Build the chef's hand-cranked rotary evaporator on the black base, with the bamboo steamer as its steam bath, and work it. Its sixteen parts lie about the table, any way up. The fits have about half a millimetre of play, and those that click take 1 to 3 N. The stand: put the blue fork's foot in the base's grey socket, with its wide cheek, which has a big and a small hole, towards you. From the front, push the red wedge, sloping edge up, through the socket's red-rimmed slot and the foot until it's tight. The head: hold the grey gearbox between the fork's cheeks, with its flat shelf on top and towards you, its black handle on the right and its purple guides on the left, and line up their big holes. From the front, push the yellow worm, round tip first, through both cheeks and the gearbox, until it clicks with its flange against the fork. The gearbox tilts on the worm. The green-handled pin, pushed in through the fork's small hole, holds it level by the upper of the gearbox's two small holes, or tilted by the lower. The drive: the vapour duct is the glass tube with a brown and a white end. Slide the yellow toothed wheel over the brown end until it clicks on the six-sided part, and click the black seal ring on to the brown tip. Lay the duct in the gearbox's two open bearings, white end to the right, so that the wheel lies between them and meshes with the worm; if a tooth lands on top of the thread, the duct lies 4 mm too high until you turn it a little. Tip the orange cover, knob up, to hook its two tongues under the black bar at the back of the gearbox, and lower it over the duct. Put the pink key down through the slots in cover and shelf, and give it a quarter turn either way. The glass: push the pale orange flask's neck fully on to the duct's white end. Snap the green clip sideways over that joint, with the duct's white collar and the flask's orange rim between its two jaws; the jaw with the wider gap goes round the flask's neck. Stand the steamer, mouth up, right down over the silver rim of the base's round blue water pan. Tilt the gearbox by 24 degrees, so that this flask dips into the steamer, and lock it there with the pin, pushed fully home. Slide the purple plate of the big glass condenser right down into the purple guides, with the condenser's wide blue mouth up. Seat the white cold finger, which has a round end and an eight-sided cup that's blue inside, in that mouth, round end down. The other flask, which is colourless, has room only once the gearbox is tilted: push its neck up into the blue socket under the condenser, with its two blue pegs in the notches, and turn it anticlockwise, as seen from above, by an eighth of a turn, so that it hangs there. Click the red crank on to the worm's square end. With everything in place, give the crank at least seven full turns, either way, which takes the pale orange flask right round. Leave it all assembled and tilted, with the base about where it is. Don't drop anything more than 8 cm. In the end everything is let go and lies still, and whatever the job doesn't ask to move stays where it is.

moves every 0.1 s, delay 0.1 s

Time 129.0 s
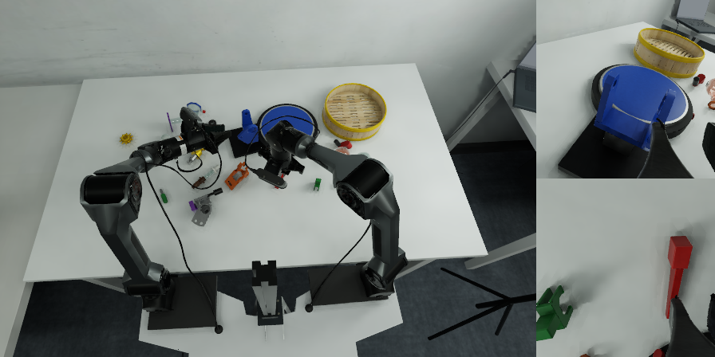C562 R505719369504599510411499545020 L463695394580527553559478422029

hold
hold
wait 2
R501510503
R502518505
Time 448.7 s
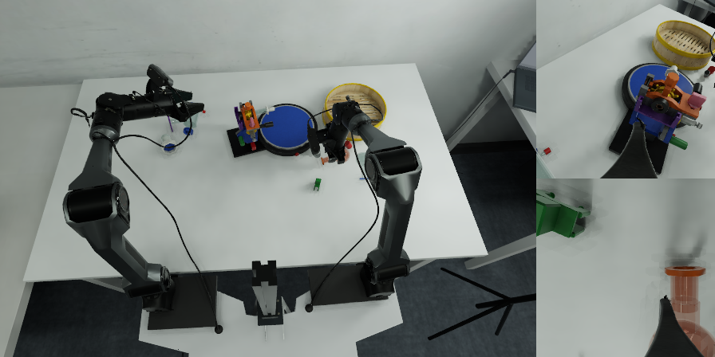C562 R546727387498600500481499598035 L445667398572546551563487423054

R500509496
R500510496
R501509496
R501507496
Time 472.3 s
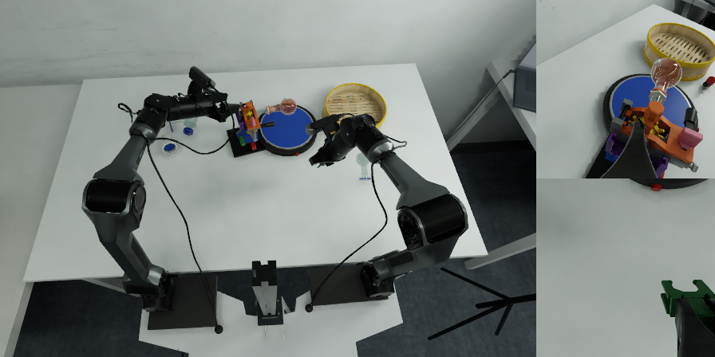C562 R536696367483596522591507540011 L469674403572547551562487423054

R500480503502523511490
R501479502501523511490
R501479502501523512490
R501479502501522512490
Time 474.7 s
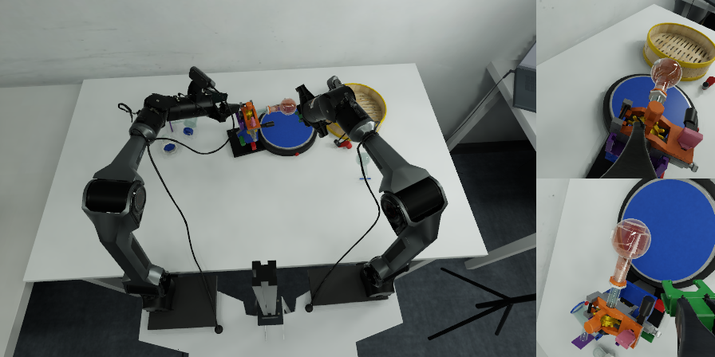C562 R517678395477582552542557430011 L469674403572547551562487423054

R468512527502512508490
R469513525502510507490
R472512522502508507490
R475512519502507506490
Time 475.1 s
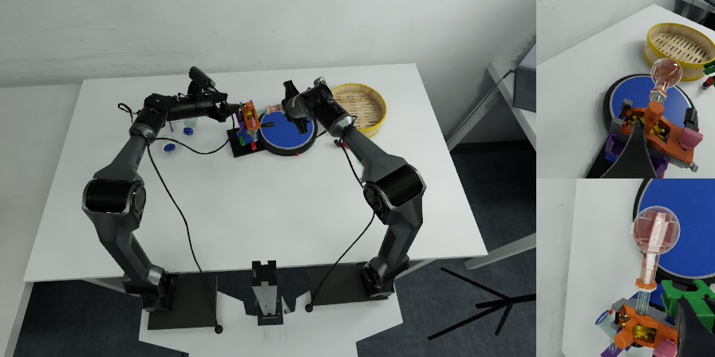C562 R507682401477580556528560425011 L469674403572547551562487423054

R483509513502504504490
R485508511502503503490
R486508511502503503490
R486508511502502503490
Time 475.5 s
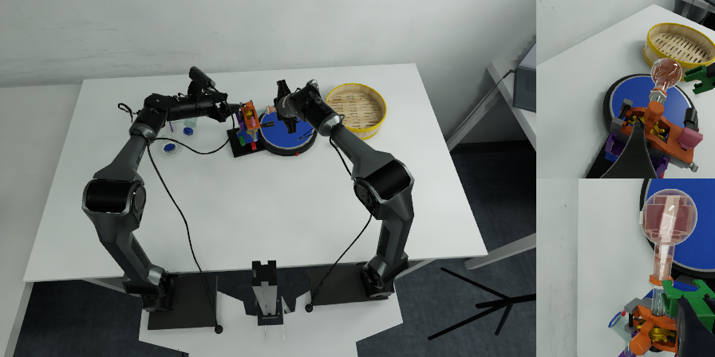C562 R503684404477578558520562424011 L469674403572547551562487423054

R487508509501502502490
R491506507
R492506507
R493508507
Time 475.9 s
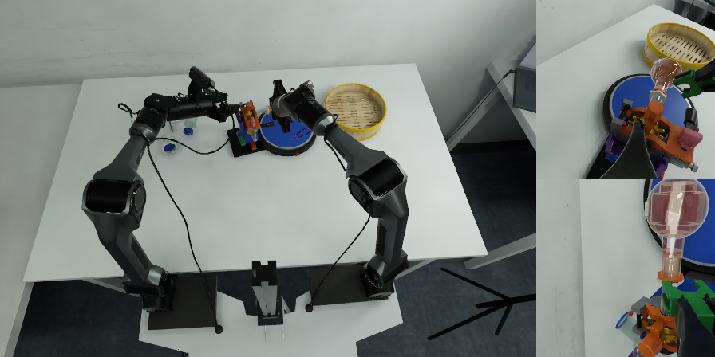C562 R500685406476578558517562424011 L469674403572547551562487423054

R493510507
R493511507501499500490
R494508506
R495506505
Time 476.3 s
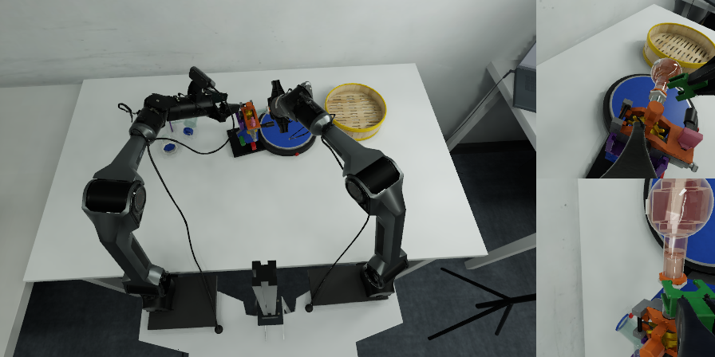C562 R499687407476578558516562424011 L469674403572547551562487423054

R496505504
R496504503
R497504503
R497505503
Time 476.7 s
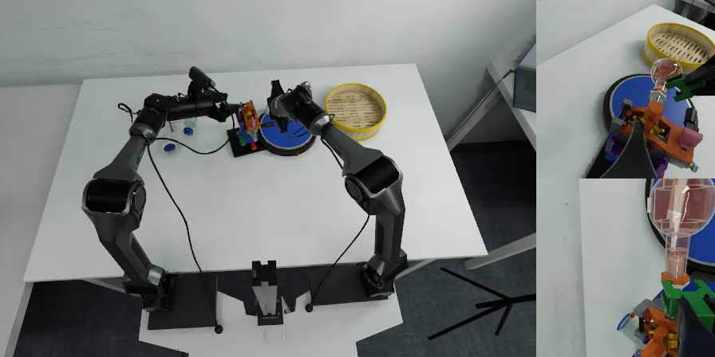C562 R498687408476577559516563424011 L469674403572547551562487423054

R497504503
R498503501
hold
hold
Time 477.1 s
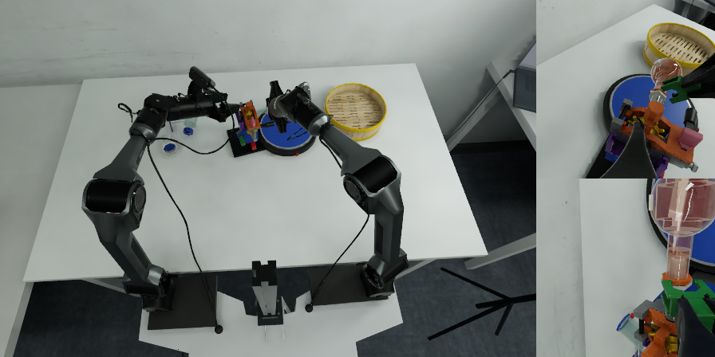C562 R498688408476577559517563424011 L469674403572547551562487423054

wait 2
R500502500499501499490
R499504501
R500505503
R502505504
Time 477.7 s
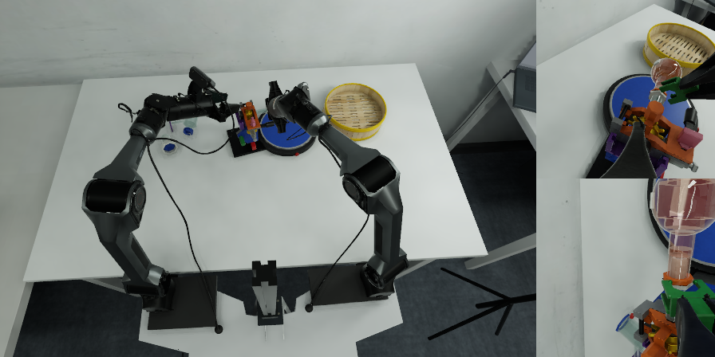C562 R497689408476577559518563425011 L469674403572547551562487423054

R502503505
R501503504
R500503504
R500504504
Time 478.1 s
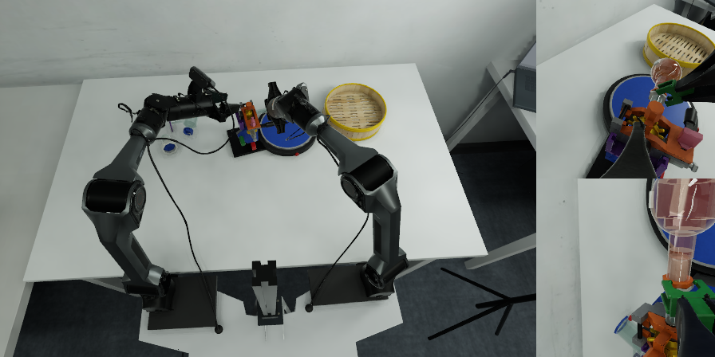C562 R497690409476577559518563424011 L469674403572547551562487423054

R500503504
R501503503
R501503503
R501503503
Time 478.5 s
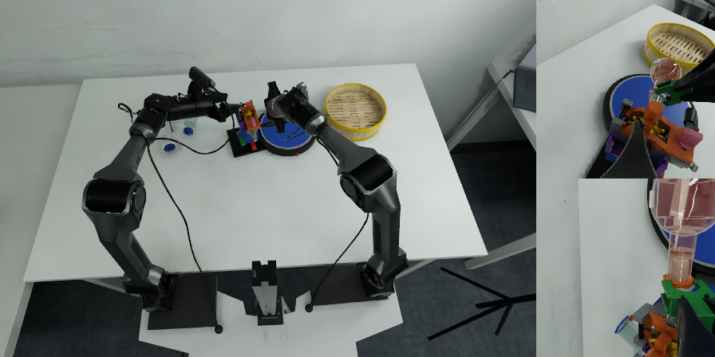C562 R497690410476577559518563424011 L469674403572547551562487423054

R501503503
R501503502
R501503502
R501503502
R501503502
R501502502
R501502501
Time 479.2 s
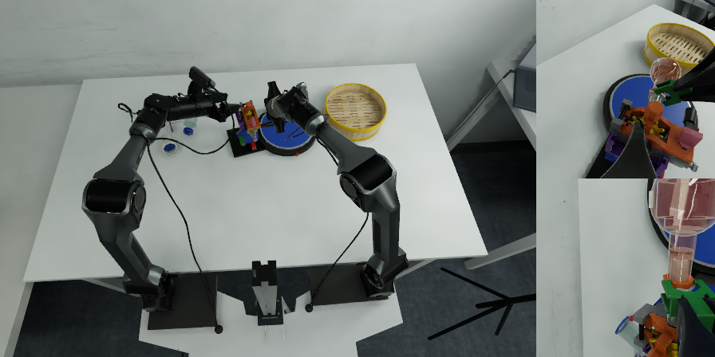C562 R496690410476578559518563424011 L469674403572547551562487423054

R501502501
R501502501
R501502501
R500502501
R501502501
R500502501
R500502501
hold
R502500501499499500490
R503499501498498499490
R503499501
R503499501
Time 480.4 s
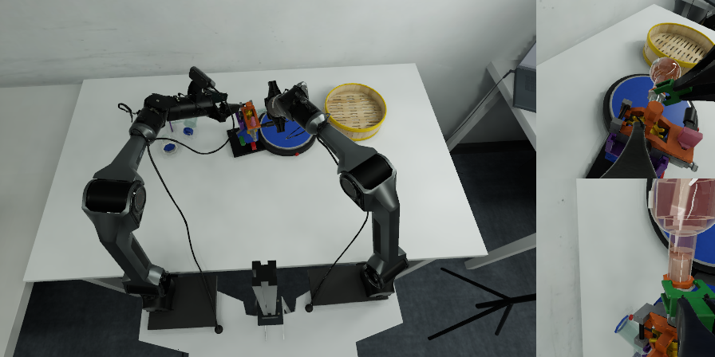C562 R497690410475578557518562423011 L469674403572547551562487423054

R503499501
R504499501
R504499501
R504500501
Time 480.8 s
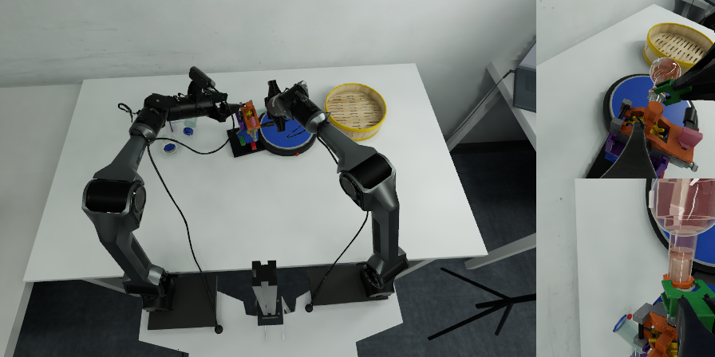C562 R497690410475579557519561423011 L469674403572547551562487423054

R501500501
R498501501
R498502501
R498501501
R498501501
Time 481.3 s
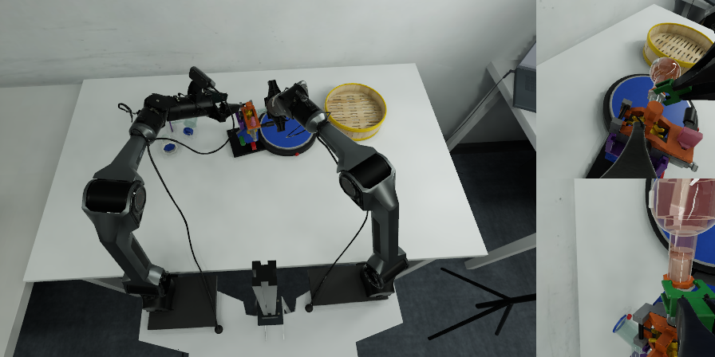C562 R497690410476579556519561423011 L469674403572547551562487423054

R498501501
R498501501
R498501501
R498501500
R498502501
R498502501
R498501500
R498501500
R498501501
R498502500
R499502500
R500500500
R501499500500499499490
R502499500
R504500501
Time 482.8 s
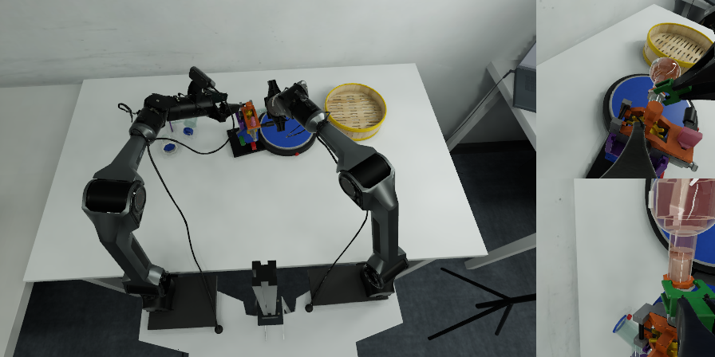C562 R497690410476579556519561423011 L469674403572547551562487423054

R504500502
R504499502
R504499502
R505499502
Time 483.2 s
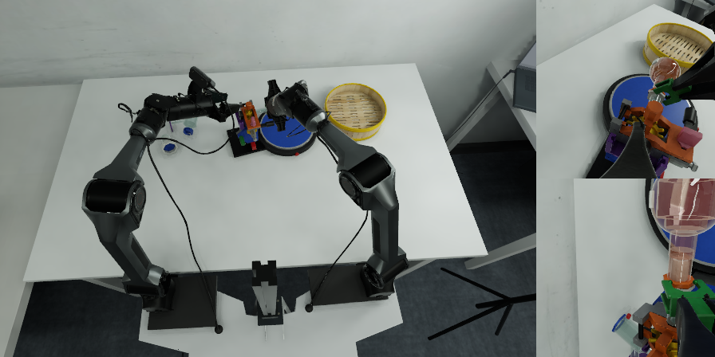C562 R497690410475579556519560423011 L469674403572547551562487423054

R502500502
R499501501
R498501501
R499501501
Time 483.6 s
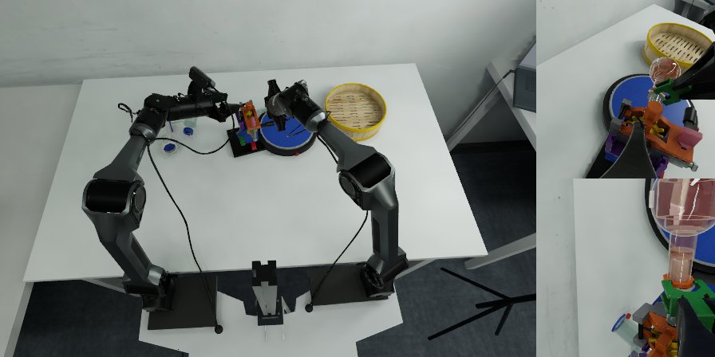C562 R497690410475579556519560423011 L469674403572547551562487423054

R499501501
R499501501
R499501501
R499501501
R499501501
R499501501
R499502501
R499501501
R499501501
R499501501
hold
R499501501
R500498499
R502495497500499499490
R501496497
R501496497
R501496497
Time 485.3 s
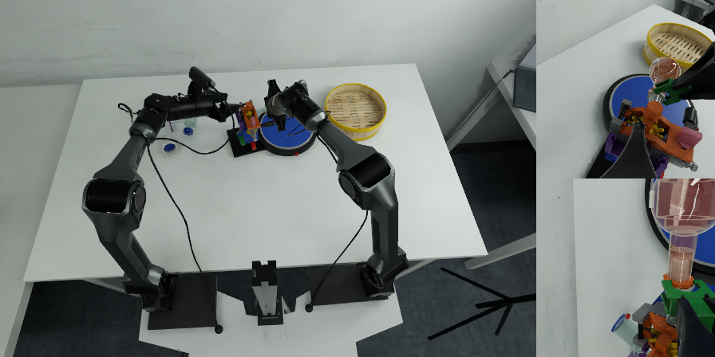C562 R497690410475579555520560423011 L469674403572547551562487423054

R501496497
R501496498
R501496498
R501497498
R500496497
R500496497
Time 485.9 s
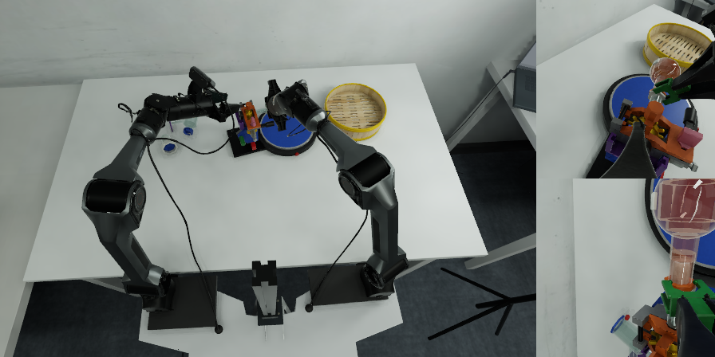C562 R497690410476580555520560423011 L469674403572547551562487423054

R500496497
R500497497
R500497497
R500497497
R500497498
R500498498
R500498499
hold
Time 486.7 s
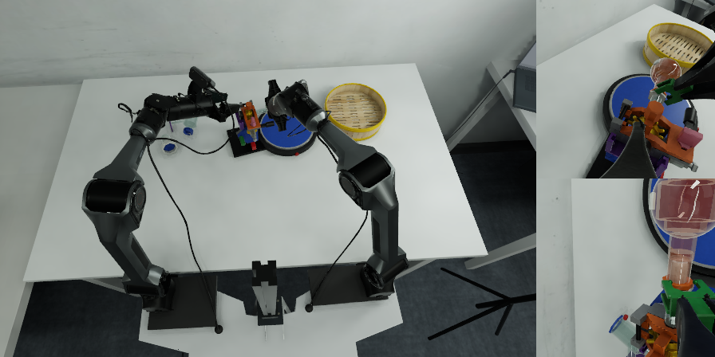C562 R497690410476580555521559422011 L469674403572547551562487423054

hold
hold
hold
R500500500501501500490
R501500500501502501490
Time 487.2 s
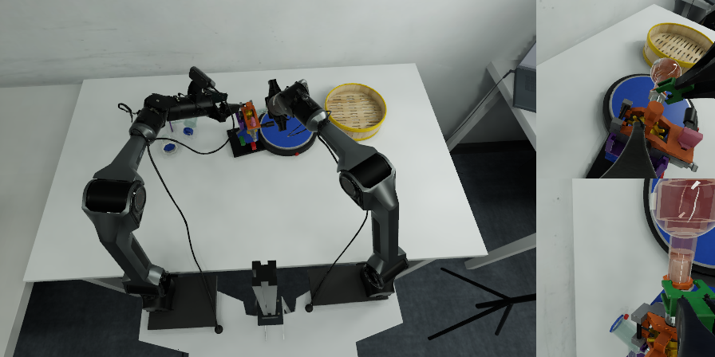C562 R497689409476580555521560422011 L469674403572547551562487423054

hold
hold
hold
hold
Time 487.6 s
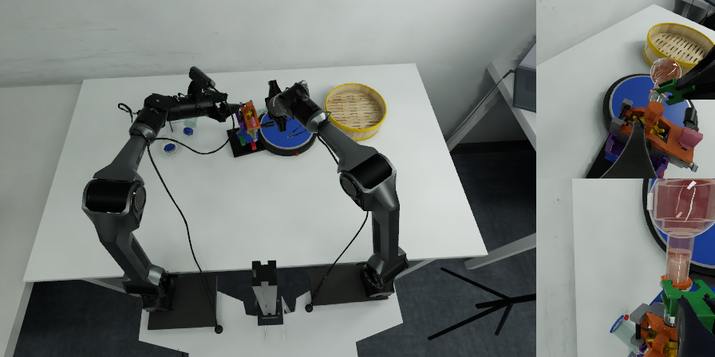C562 R497690409476580556520560422011 L469674403572547551562487423054

R500501502
R499502503
R501504505500501500490
R502505506
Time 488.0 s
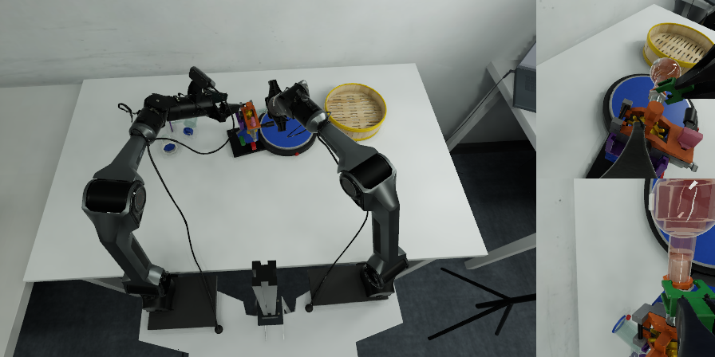C562 R497689410476579556519561423011 L469674403572547551562487423054

R501505505
R501505505
R501505505
R501505505
R501505504
R501505504
R502504503
R502503502
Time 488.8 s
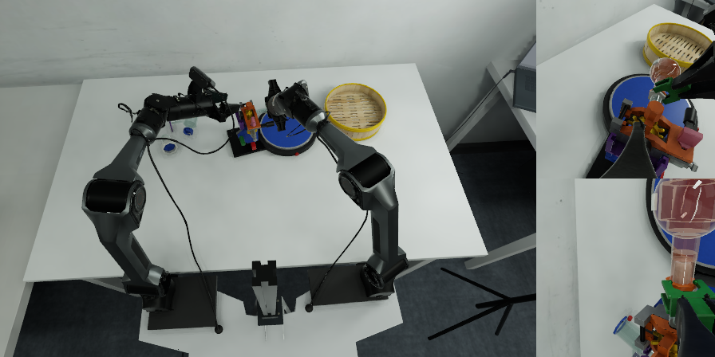C562 R497690411476579556519561423011 L469674403572547551562487423054

R502502501
R502502501
R502502501
R502502501
R502502501
R502502501
R502502501
R502502500
R501501500
R501501500
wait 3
R501502501
R501502502500499500490
R500504503
R500505504
R500506505
R499508506
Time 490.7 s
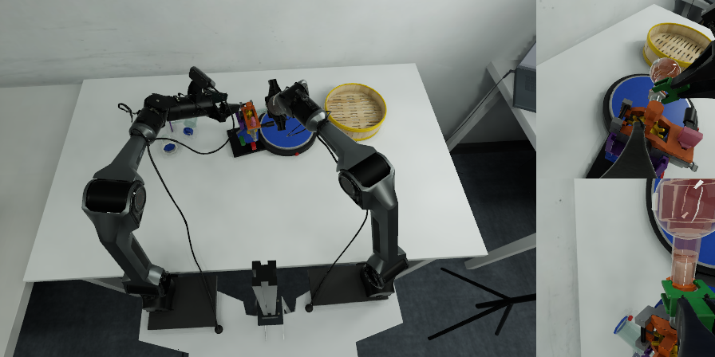C562 R497690411475579556518561423011 L469674403572547551562487423054

R499509506
R498510507
R499513507
R499516507500500499490
R499517506499500498490
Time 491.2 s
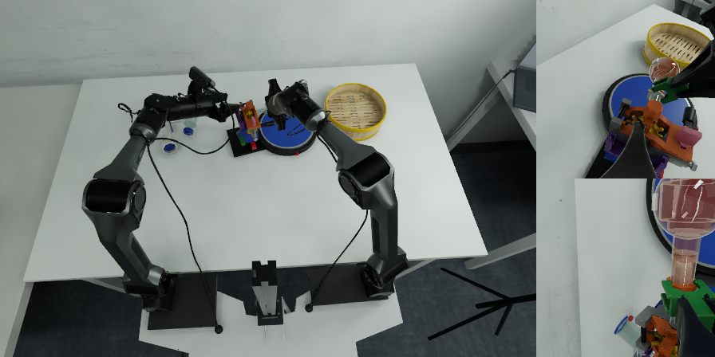C562 R497690411475579556518561423011 L469674403572547551562487423054

R499517506
R499517505
R498513504500499499490
R496508503
R497501499
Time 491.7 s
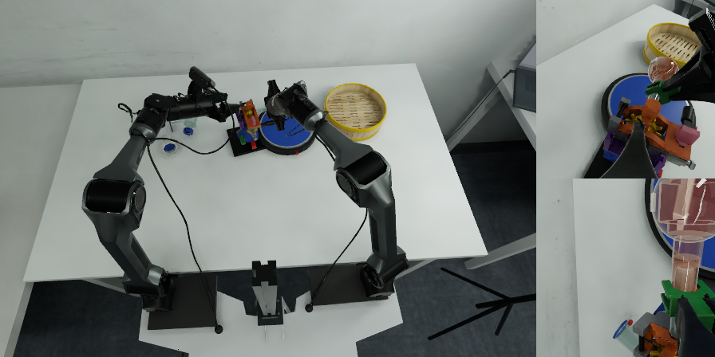C562 R496694413475579556519561423011 L469674403572547551562487423054

R498498497
R498498497
R498498497
R498499497
R498498497
R498499497
R499499497
R499499497
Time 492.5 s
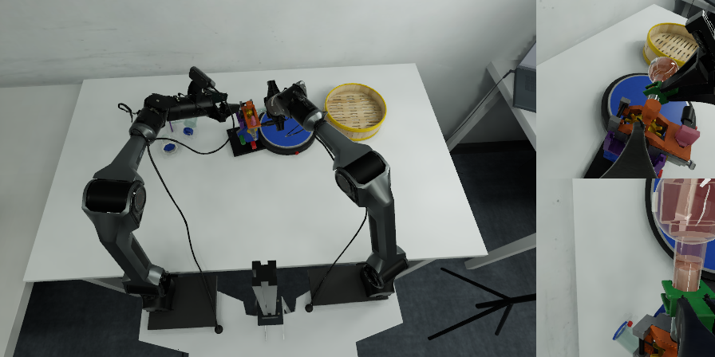C562 R496693413476579556519561423011 L469674403572547551562487423054

R499499497
R499499498
R499499498
R499499498
R498499499
R499499499
R499499499
R499499499
R499499499
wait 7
R500499499501500501514
R500499500501500501511
R500500500500500500508
R498498502
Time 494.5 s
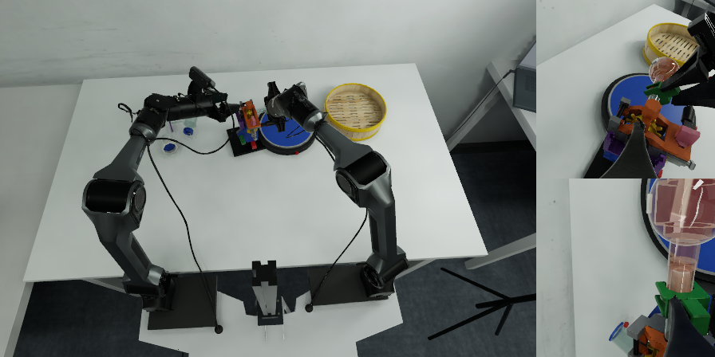C562 R497694412477580555520560422022 L469674403572547551562487423054

R498498502
R498498503
R500495501
R501492498
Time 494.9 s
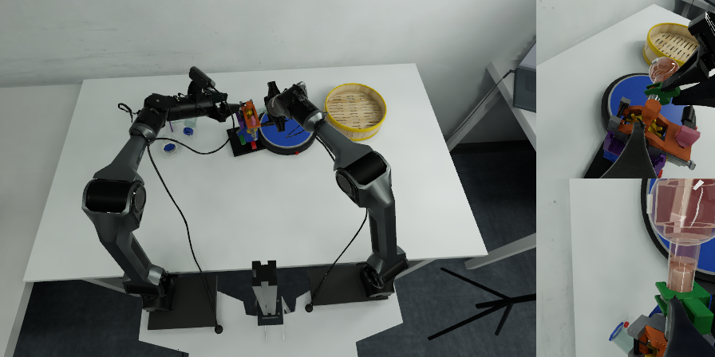C562 R497693412476580556520560423022 L469674403572547551562487423054

R503488493
R505482489
R504487490
R503494493
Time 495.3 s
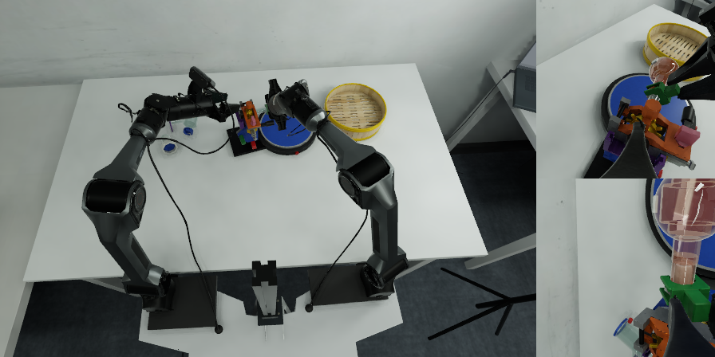C562 R498689411476579557519561423022 L469674403572547551562487423054

R502500496
R501502497
R501502497
R501501498
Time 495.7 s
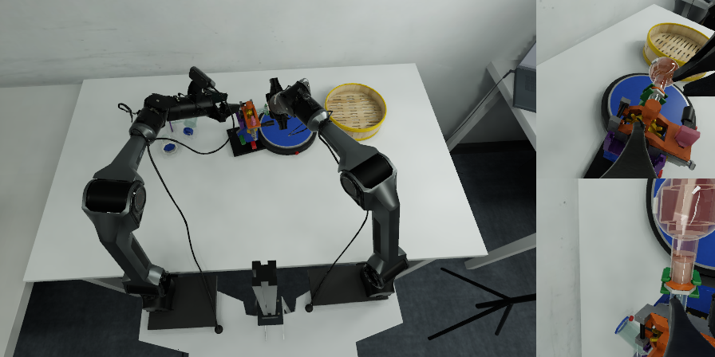C562 R498688411476579557519561423022 L469674403572547551562487423054

R501501498
hold
hold
hold
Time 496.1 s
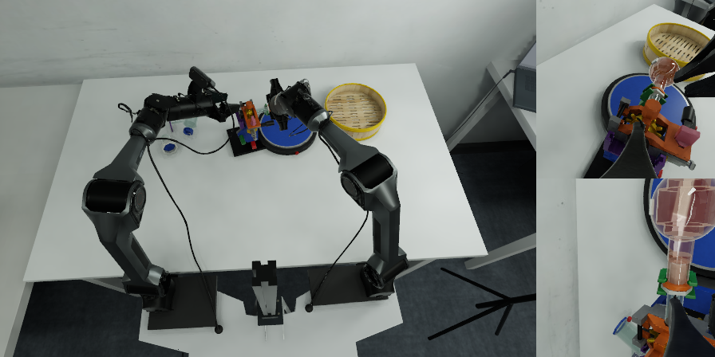C562 R498689410476579556519561423022 L469674403572547551562487423054

hold
R513501503500500496512
R527501506500502491512
R539503507499502487506
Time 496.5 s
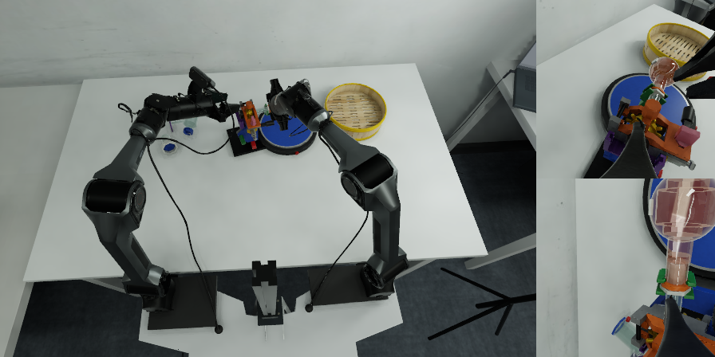C562 R500689410478580556522560423033 L469674403572547551562487423054

R547503509499503485500
R550502509499503484500
R548506508499503484500
R547510507498503484500
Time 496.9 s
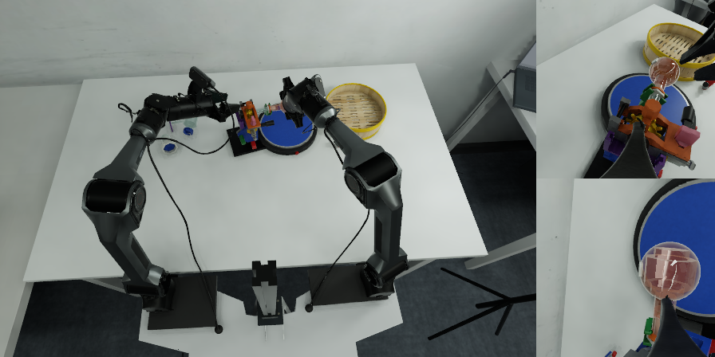C562 R515690413494583556529555422033 L469674403572547551562487423054

R547514506498503484500
R533511504498502489500
R533513503498501489500
R536514502498501488500
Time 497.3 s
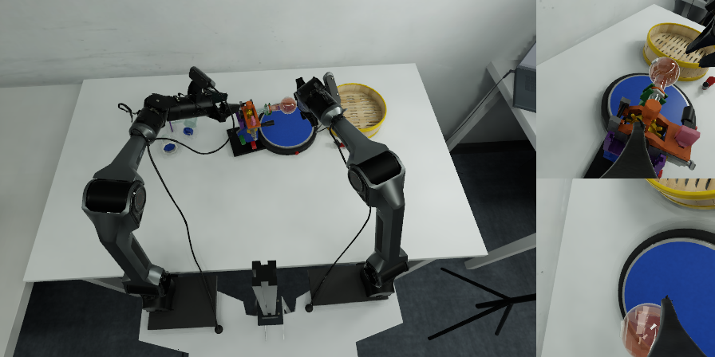C562 R526693415505584555534550420033 L469674403572547551562487423054

R543518502497502485500
R532512503498502489500
R532510502498501489500
R535514500497501488500
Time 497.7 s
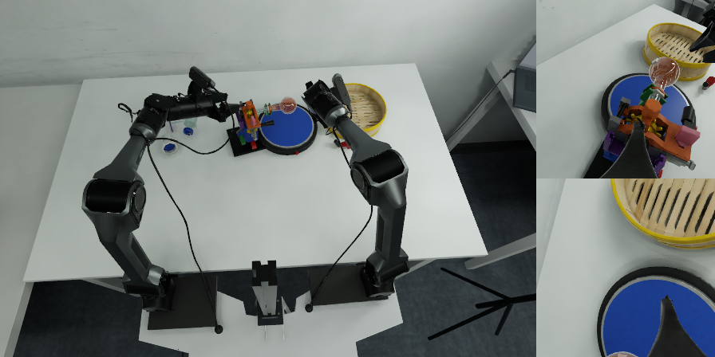C562 R537697415517583553539543419033 L469674403572547551562487423054

R543518499496501485500
R533513500497501489500
R533512499497500489500
R536513498496500488500
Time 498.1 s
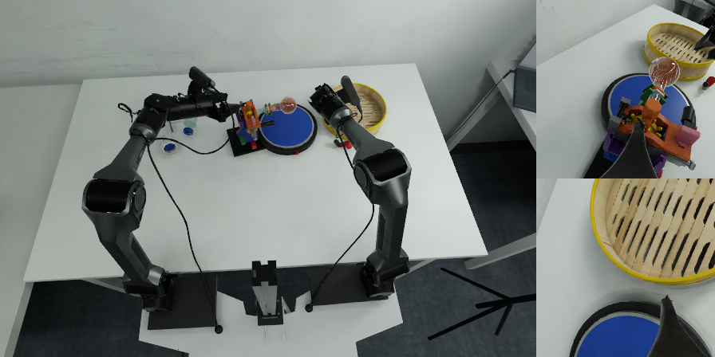C562 R548701415529582550544535417033 L469674403572547551562487423054

R542516497495500486500
R545515496494500485500
R546515495494499484500
R541514495494499486500
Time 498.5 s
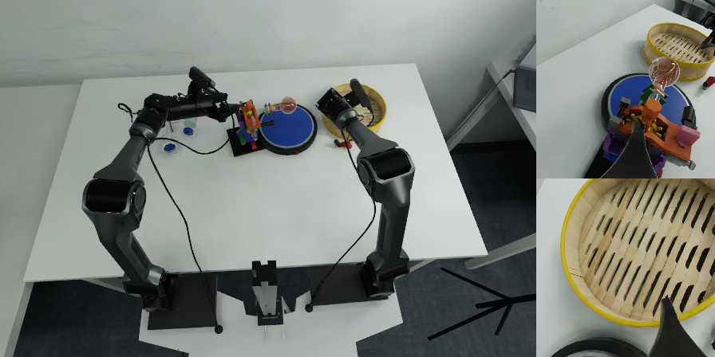C562 R562705413541579546549523416033 L469674403572547551562487423054

R538514494494499487500
R533512495494499488500
R529512495495499490500
R519509498496499493500
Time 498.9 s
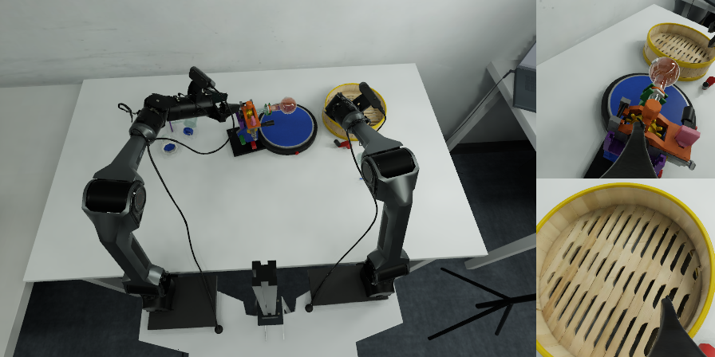C562 R573707411551575542552512415033 L469674403572547551562487423054

R515509498497499494500
R514509498497499495500
R515509498496499495500
R514509499497499495500
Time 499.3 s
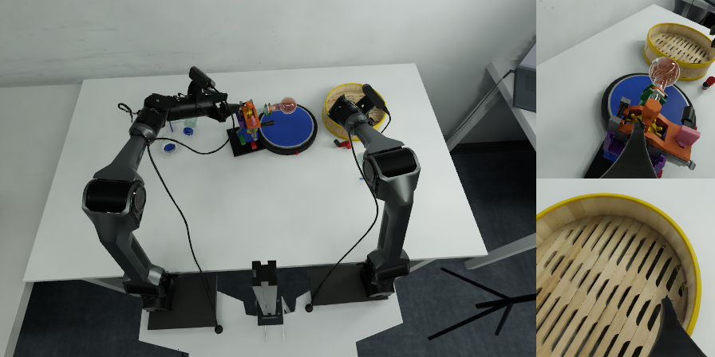C562 R577708410554574541553508415033 L469674403572547551562487423054

R509508500498499497500
R508508499498499497500
R509508499498499497500
R510508499497499497500
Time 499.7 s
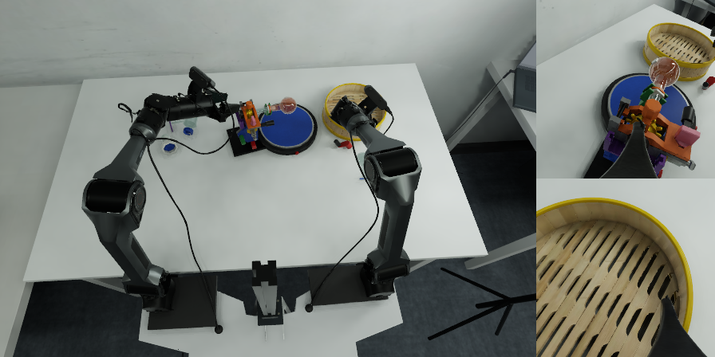C562 R580709410556572540554504416033 L469674403572547551562487423054

R511507499497500496500
R508507500498500497500
R506507500
R504507500
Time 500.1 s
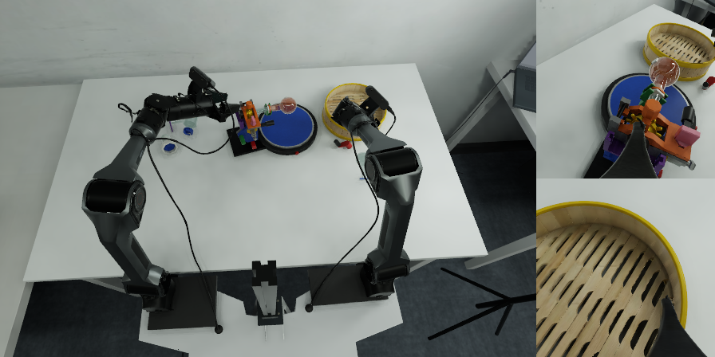C562 R581709410558571540555502416033 L469674403572547551562487423054

R504506500
R504506500
R503505500
R502503500
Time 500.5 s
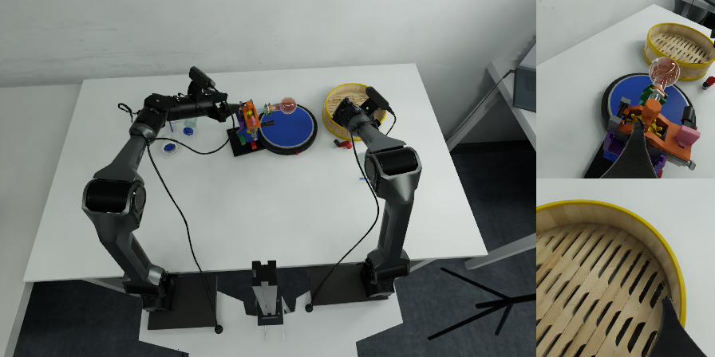C562 R582710410558571539555501416033 L469674403572547551562487423054

hold
hold
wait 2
R505508503
R510513506
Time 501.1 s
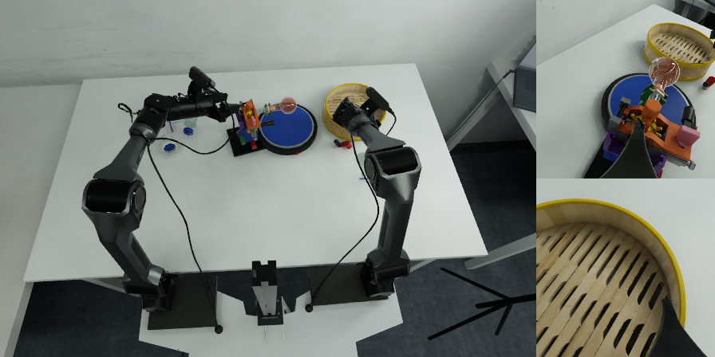C562 R583711410559571538554500416033 L469674403572547551562487423054

R511515507
R510514507
R508510507
R506508507
